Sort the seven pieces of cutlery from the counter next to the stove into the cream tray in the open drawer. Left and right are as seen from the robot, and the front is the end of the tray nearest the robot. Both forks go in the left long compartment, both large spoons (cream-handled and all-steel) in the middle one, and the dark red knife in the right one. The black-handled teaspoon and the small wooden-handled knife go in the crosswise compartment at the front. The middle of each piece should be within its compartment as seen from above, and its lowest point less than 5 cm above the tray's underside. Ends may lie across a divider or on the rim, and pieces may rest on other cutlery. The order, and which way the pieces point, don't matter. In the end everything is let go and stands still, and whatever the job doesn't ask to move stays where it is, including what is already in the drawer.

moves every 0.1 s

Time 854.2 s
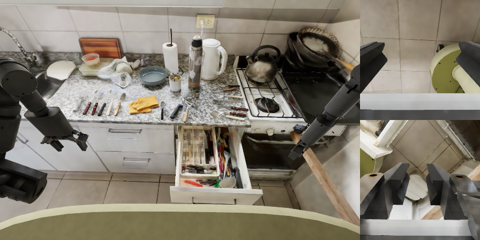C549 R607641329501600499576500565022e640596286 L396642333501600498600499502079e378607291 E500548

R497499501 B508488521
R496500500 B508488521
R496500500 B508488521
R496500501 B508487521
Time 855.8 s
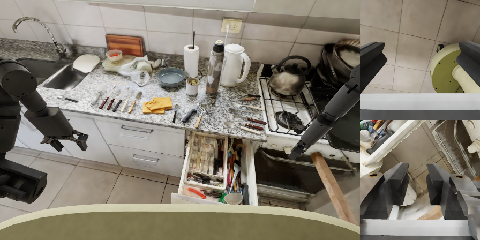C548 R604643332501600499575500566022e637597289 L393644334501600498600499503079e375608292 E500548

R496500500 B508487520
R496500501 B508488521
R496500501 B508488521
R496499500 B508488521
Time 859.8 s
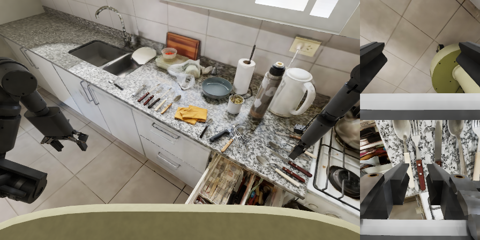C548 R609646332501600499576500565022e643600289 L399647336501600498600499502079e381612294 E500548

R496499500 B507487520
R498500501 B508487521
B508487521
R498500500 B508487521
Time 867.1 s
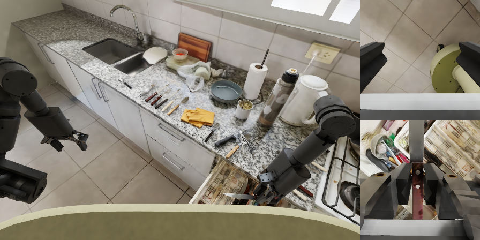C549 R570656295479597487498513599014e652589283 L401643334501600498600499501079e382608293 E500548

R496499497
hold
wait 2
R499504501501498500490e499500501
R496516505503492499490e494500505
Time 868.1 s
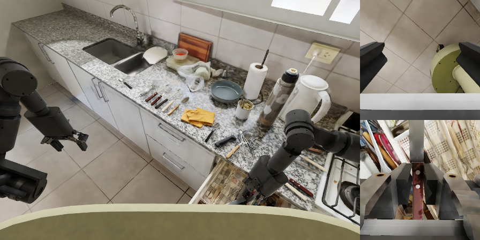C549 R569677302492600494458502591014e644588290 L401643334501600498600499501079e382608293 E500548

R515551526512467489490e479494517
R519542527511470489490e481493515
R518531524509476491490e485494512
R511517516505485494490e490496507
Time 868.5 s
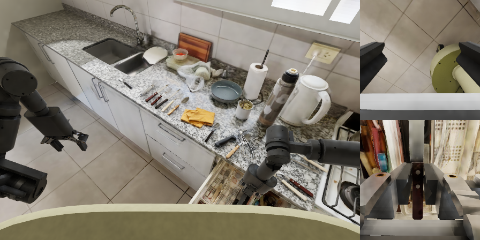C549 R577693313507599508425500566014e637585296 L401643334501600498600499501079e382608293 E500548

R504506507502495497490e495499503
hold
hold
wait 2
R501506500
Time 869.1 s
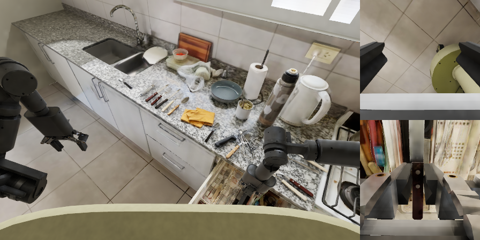C549 R577694314508599509424500564014e636586296 L401643334501600498600499501079e382608293 E500548

R502512500
R502514499
R502509499
R501507500
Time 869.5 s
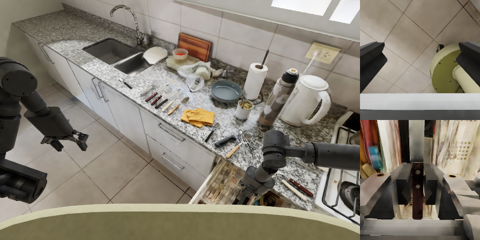C549 R578698314508599509424500565014e636588295 L401643334501600498600499501079e382608293 E500548

R501509500
R500508500
R500506500
R500503499500500500514
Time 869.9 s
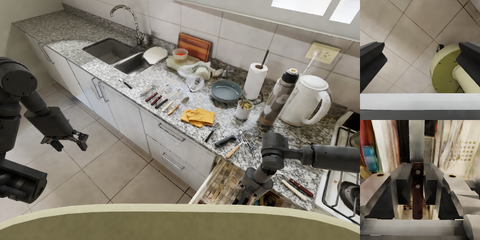C549 R578701314508599509424500565014e635589295 L401643334501600498600499501079e382608293 E500548

R500501499500500500507
R500500500500499500506
hold
hold
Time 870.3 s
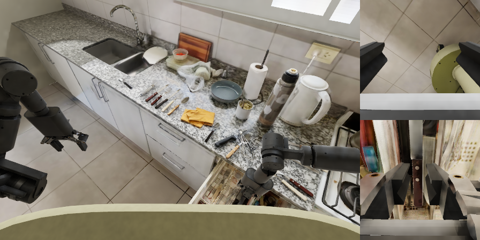C549 R578701314508599509423500564020e635589295 L401643334501600498600499501079e382608293 E500548

hold
R500494500
R499488500
R500487500
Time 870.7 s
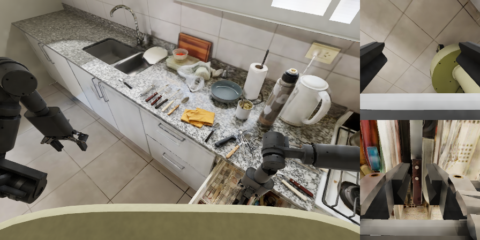C549 R578699313508599509422500563020e635588295 L401643334501600498600499501079e382608293 E500548

R500487499500501500506
R500486500500501500506
R500486500500500500505
R500487500
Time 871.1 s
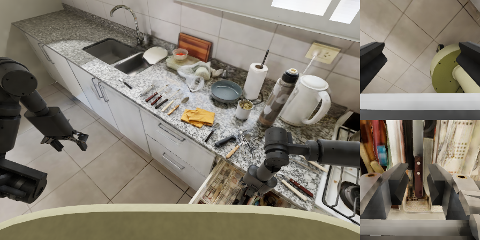C549 R578693313509599509423501564024e636585296 L401643334501600498600499501079e382608293 E500548

R500493500
hold
hold
hold
R499481501499502500500e502490503
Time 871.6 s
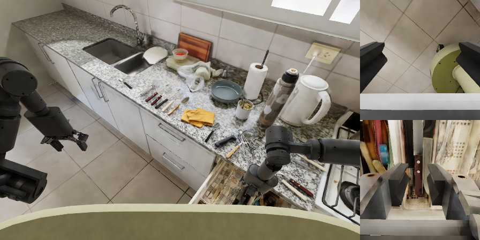C549 R578690313509599509423501564024e637582297 L401643334501600498600499501079e382608293 E500548

R499438500498507500500e505469509
R504408495498508499500e507454510
R507425494499504498500e505462507
R504469498e501484503
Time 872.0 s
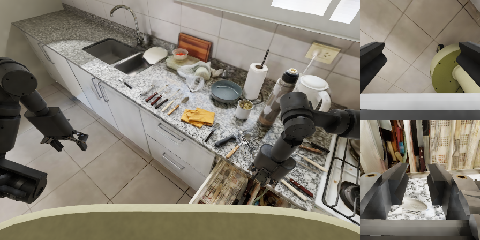C549 R578661312510599506429503571024e639569300 L401643334501600498600499501079e382608293 E500548

R501495500
hold
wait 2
R508501507500509500500e506500497
R529502524499531502500e523498487
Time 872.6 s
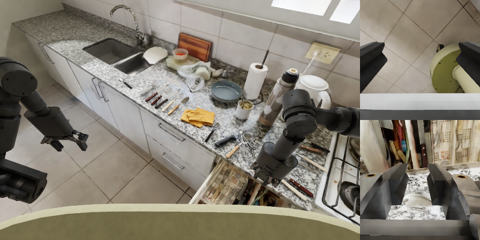C549 R582661314511599504440504580024e642568298 L401643334501600498600499501079e382608293 E500548

R555503542499555505500e541495473
R580501551500569506500e550493463
R596498548502571505500e548491458
R591495536503561504500e538491461
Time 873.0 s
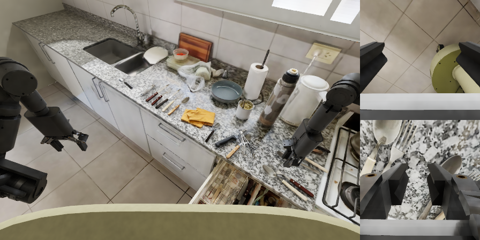C549 R618661333503600499534500594024e660565284 L401643334501600498600499501079e382608293 E500548

R562495520502538503500e523494474
R525498507501514501500e509498489
R504500501
hold
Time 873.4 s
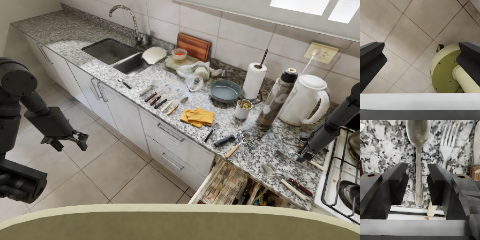C549 R629660336502600500555499584024e665564278 L401643334501600498600499501079e382608293 E500548

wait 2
R499506500500500501506
R498512501500499501506
R498514501500499500505
R498514502
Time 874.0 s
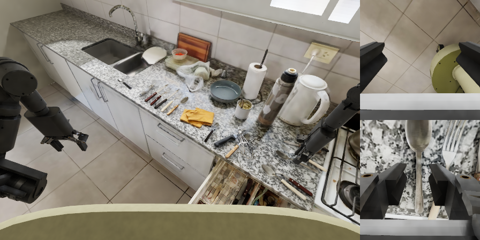C549 R627664337500600500555500584028e664566278 L401643334501600498600499501079e382608293 E500548

R499511501500499500500
R499510500
R500512500
R500510500
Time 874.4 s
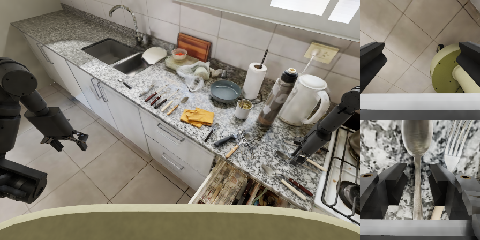C549 R627668338500600501554500584028e663568279 L401643334501600498600499501079e382608293 E500548

R500507500
R500504500500500500472
R500501500500500500472
R500500500500500500483
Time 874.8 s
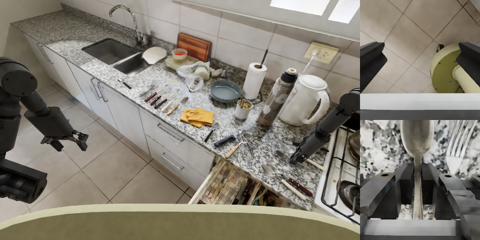C549 R627670338500600501554500584009e663568279 L401643334501600498600499501079e382608293 E500548

R500500500500500500492
R500500500500499500492
R500500500500500500492
R500494500
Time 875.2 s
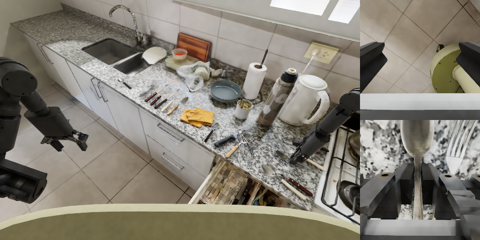C549 R627670337500600500554500584009e663568279 L401643334501600498600499501079e382608293 E500548

R501488500
R500487500
R500487500
R500486500
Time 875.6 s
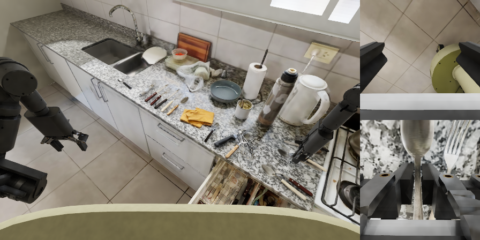C549 R627665337501600500553500585009e664566279 L401643334501600498600499501079e382608293 E500548

R500486500
R501487500
R501487500
R500486500
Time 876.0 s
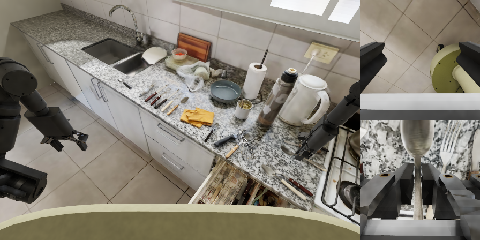C549 R627659337501600500553500585009e664564279 L401643334501600498600499501079e382608293 E500548

R500486501
R500486501
R500486500
R500486500
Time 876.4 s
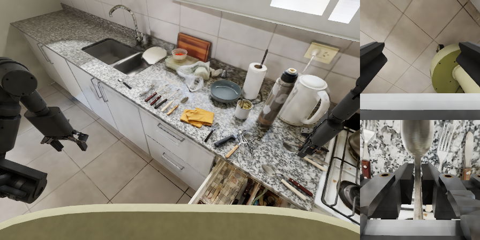C549 R627653337501600500553500585009e664561278 L401643334501600498600499501079e382608293 E500548

R500487500
R500493500
hold
hold
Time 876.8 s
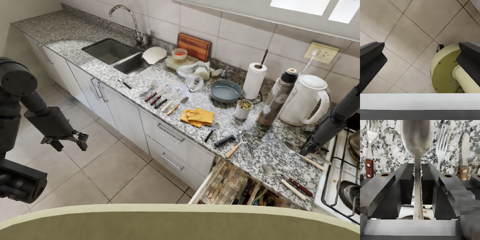C549 R627650337501600500553500585009e664561280 L401643334501600498600499501079e382608293 E500548

hold
R482502496499493500492e494502508
R436506482497476502492e480508523
R391508460496457504492e464514537
R374507433496446506492e452518542
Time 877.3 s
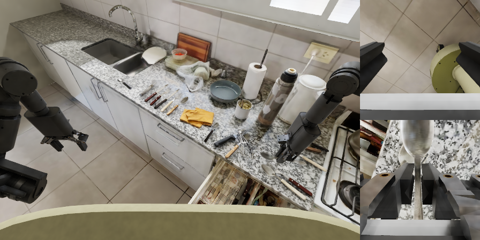C549 R594652326497600496510504599009e654564289 L401643334501600498600499501079e382608293 E500548

R384502416496445507492e447519538
R415498418496453506492e451516529
R452498444498470504492e468510517
R483499479500489502492e488504505
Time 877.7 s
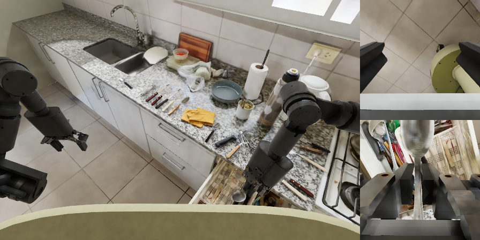C549 R562652298494599489454507589009e637570301 L401643334501600498600499501079e382608293 E500548

R497500497
hold
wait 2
R498506501499499500492e498501501
R491521505499496501492e492503503
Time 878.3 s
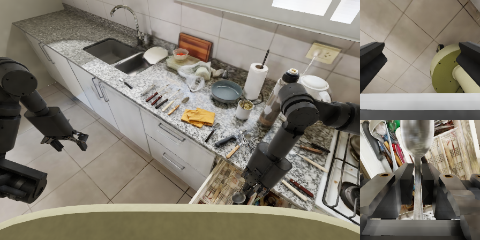C549 R561654299494599488452507587009e636570301 L401643334501600498600499501079e382608293 E500548

R485539510499491501492e485504506
R487555516501488501492e479505508
R493565524504486500492e477505508
R502567532507484498492e475505508
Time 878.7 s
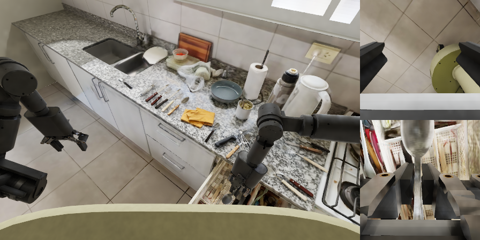C549 R557679308495599491435504576009e628572304 L401643334501600498600499501079e382608293 E500548

R509559536509484497492e476504507
R512545533508486496492e481503505
R508526522505491497492e487502503
R502509508502497500492e496500501
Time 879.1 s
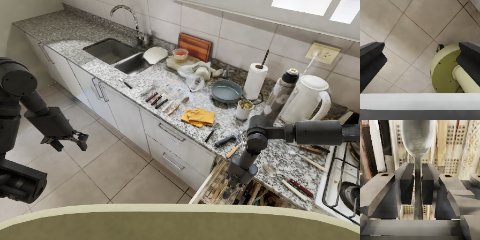C549 R561695319501600500423500564009e621573306 L401643334501600498600499501079e382608293 E500548

hold
hold
hold
hold
R501503501
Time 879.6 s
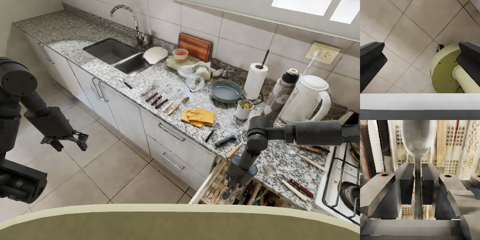C549 R561695319500600500423500563009e621574306 L401643334501600498600499501079e382608293 E500548

R503505501
R504509502
R505512503
R505513502
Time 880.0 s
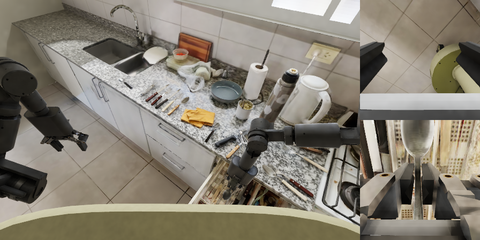C549 R562699320500600500423500564009e621576306 L401643334501600498600499501079e382608293 E500548

R505512502
R503511502
R502510502
R501508501
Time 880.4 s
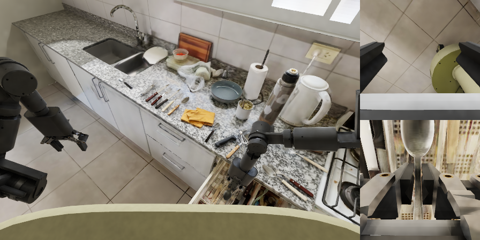C549 R564704321500600500423500564009e621578305 L401643334501600498600499501079e382608293 E500548

R501505500
R500502500500500500514
R500501500500500500512
R500501500500500500511
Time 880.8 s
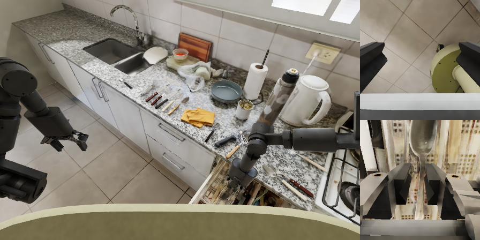C549 R564705321500600500423500564018e621579305 L401643334501600498600499501079e382608293 E500548

hold
hold
hold
hold
R500494500
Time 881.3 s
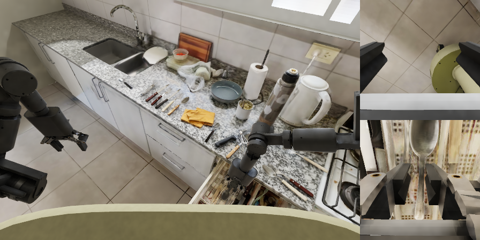C549 R564704321500600500423500564019e621579305 L401643334501600498600499501079e382608293 E500548

R500488500
R500486501
R500486500500500499507
R501486500500500499507
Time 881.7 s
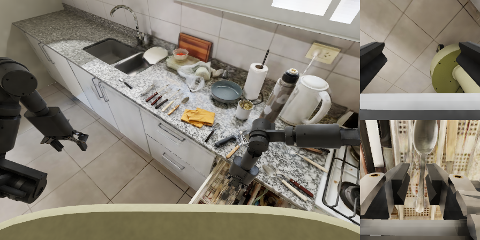C549 R565699321501600500422501563022e622575306 L401643334501600498600499501079e382608293 E500548

R500486500500500500506
R500487501
R500493501
hold
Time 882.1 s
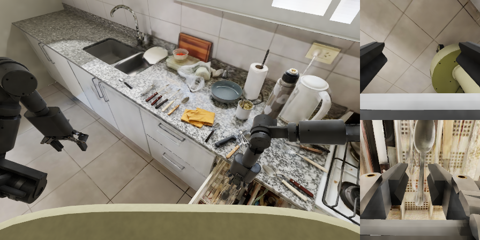C549 R565695321501600500422501563024e623572306 L401643334501600498600499501079e382608293 E500548

hold
hold
R501487499499504501500e508494499
R503453496497512503500e523481496
R506415493495518504500e539467491
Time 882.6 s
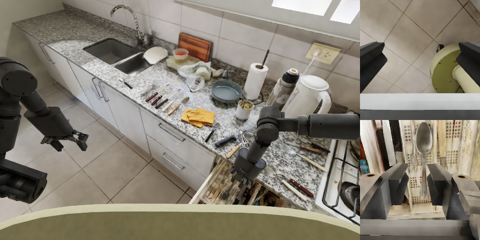C549 R565680319498600496431501572024e629567304 L401643334501600498600499501079e382608293 E500548

R512396491496518505500e544461485
R516404491499514504500e541465482
R515437494500508502500e526478486
R507476498e510491494
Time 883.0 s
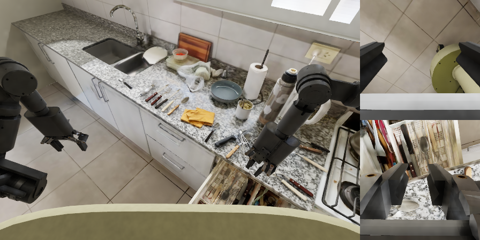C549 R570647316492600496445499583024e643555298 L401643335501600498600499501079e382608293 E500548

R502496499
hold
hold
hold
R509502512500508500500e505503497
